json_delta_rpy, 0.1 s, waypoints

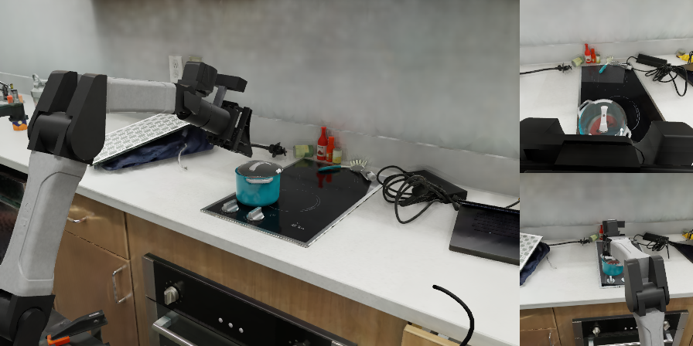R 551 213 144, 88 9 -47, 11 -99 1, 45. Camera -28 -617 469, 57 74 -35, 80 -61 0

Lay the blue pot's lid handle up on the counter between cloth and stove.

{"arm": {"position": {"x": 32.8, "y": 8.9, "z": -9.4}, "rotation": {"roll": -0.1, "pitch": 0.2, "yaw": 0.0}, "grip": 0.60}}
